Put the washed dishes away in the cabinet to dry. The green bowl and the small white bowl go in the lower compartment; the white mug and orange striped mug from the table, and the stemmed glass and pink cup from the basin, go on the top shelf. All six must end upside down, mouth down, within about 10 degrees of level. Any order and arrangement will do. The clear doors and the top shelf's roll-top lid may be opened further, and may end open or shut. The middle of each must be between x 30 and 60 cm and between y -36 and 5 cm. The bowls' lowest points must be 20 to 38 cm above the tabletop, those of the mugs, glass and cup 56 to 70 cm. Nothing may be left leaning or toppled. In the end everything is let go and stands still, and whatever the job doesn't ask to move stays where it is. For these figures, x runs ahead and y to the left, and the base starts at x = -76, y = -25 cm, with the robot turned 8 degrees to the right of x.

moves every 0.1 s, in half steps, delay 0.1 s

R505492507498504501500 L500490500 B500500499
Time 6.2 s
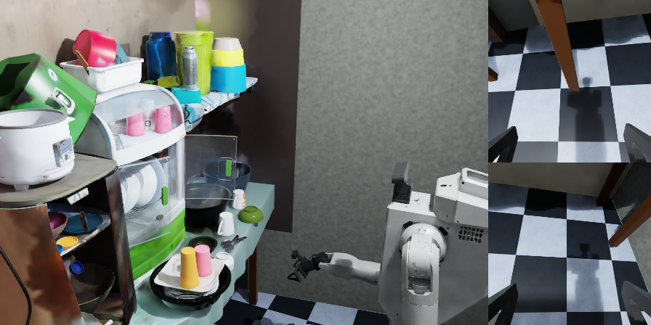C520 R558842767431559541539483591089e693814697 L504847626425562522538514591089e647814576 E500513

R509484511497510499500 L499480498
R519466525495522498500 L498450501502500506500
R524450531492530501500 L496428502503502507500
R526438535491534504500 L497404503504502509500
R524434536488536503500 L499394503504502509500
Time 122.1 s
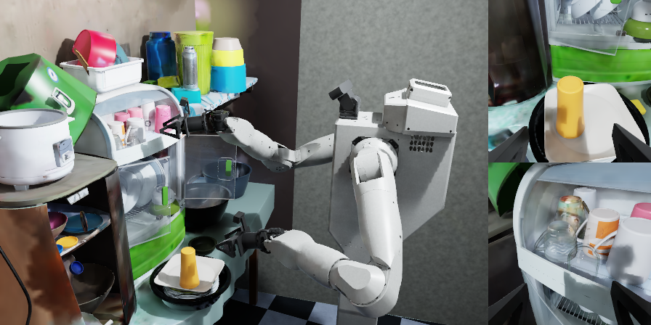C520 R421613654401512497497499600071e536670718 L478703604411526538540500592070e584676492 E493536

hold
hold
hold
hold
hold
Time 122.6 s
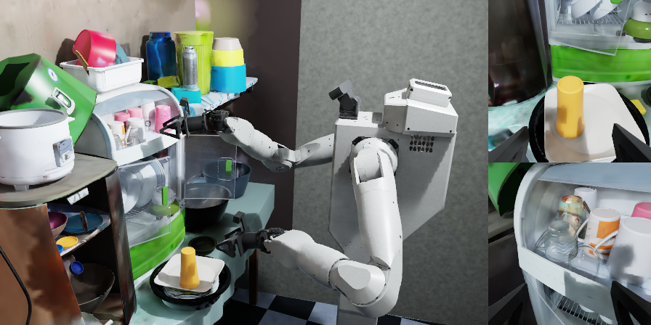C520 R421613654401513497497499600071e536670718 L478703604411526538540500592070e584676492 E493536

hold
hold
hold
hold
hold
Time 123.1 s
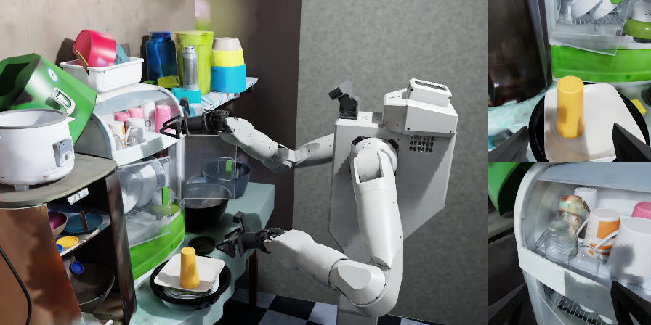C520 R421613654401513497497499600071e536670718 L478703604411526538540500592070e584676492 E493536

done
